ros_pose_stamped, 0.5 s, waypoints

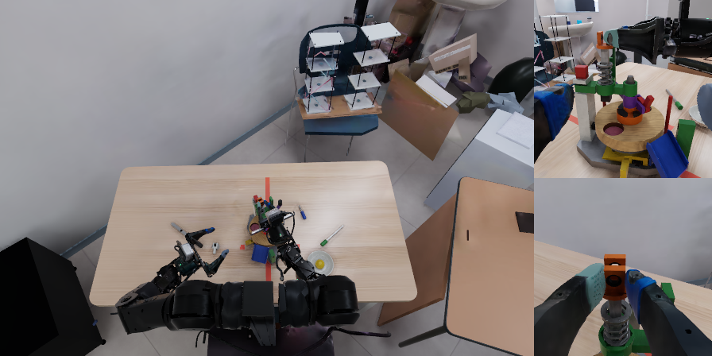R 368 10 231, 91 42 0, 42 -91 0, 16. L 243 152 222, 54 -82 19, -84 -54 1, 83. Camera -131 -18 1224, 52 1 -86, -2 -100 -2
right_pose: {position: {x: 0.3679, y: 0.0102, z: 0.2311}, orientation: {x: -0.691, y: -0.150, z: -0.690, w: 0.152}}
right_gripper: {position: 0.0159}
left_pose: {position: {x: 0.2434, y: 0.1516, z: 0.2217}, orientation: {x: 0.561, y: -0.302, z: 0.677, w: 0.369}}
left_gripper: {position: 0.0830}

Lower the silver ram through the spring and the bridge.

right_pose: {position: {x: 0.3694, y: 0.0103, z: 0.2127}, orientation: {x: -0.699, y: -0.150, z: -0.683, w: 0.150}}
right_gripper: {position: 0.0000}
left_pose: {position: {x: 0.2434, y: 0.1516, z: 0.2217}, orientation: {x: 0.561, y: -0.303, z: 0.676, w: 0.370}}
left_gripper: {position: 0.0832}
